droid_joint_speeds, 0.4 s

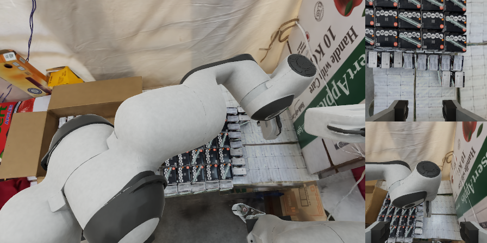R joints 2 -77 5 -149 2 105 50, 237 -271 560, 55 0 -83, 0 -100 0, 78. L joints -40 36 -20 -86 15 121 -108, 391 -281 216, 2 0 -100, 100 -3 2, 38. Camera 111 12 859, 40 -3 -91, -9 -100 0

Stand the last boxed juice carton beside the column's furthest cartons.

[0.00, 0.00, 0.00, 0.00, 0.00, 0.00, 0.00, 0.00, -0.01, 0.00, 0.02, 0.01, -0.02, -0.01, 0.01, 0.49]
